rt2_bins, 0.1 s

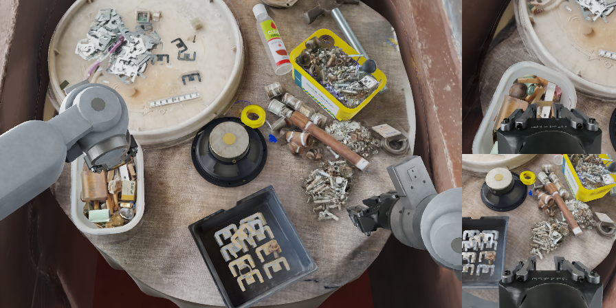R 349 -209 136, 40 15 -91, 34 -94 0, 30. L 504 213 55, 19 7 -98, 38 -93 0, 28. Camera 98 35 1024, 38 -4 -92, -10 -99 0

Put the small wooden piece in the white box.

0 128 128 128 128 128 128 179 128 128 128 128 128 128 153
